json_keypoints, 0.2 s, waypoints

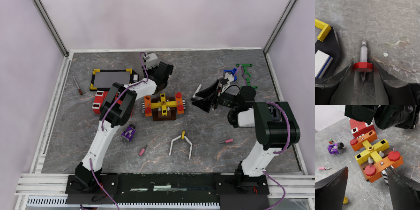R 330 -136 152, 34 94 4, 89 -31 -34, 59. L 563 92 26, 81 44 -38, 46 -89 -4, 27. Camera -172 6 956, 50 3 -86, 1 -100 -3
{"right": {"points": [289.6, -248.9, 147.8, 295.0, -123.9, 166.0, 365.6, -148.2, 138.9]}, "left": {"points": [465.3, 40.0, 72.4, 573.8, 71.5, 25.5, 552.1, 113.4, 27.3]}}

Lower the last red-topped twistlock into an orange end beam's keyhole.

{"right": {"points": [289.7, -248.9, 147.9, 294.9, -123.9, 166.1, 365.7, -148.2, 139.1]}, "left": {"points": [451.8, 43.4, 118.4, 553.3, 78.8, 62.4, 540.7, 109.2, 68.9]}}
